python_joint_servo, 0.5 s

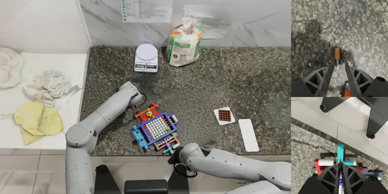R joints 22 -18 -53 -140 -67 -32 43, 286 -171 75, 29 15 -94, -49 87 -1, 2. L joints 14 -76 0 -54 -157 3 78, 569 105 62, 19 17 -97, 68 -73 1, 25. Camera 8 12 1236, 47 -2 -88, -2 -100 2
right.servo_j([0.392, -0.315, -0.919, -2.436, -1.167, -0.565, 0.749])
right.gripper.move(0.002)
left.servo_j([0.237, -1.325, 0.006, -0.947, -2.733, 0.048, 1.358])
left.gripper.move(0.025)

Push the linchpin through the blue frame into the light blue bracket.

right.gripper.move(0.001)
left.servo_j([0.246, -1.350, 0.014, -0.889, -2.723, 0.057, 1.344])
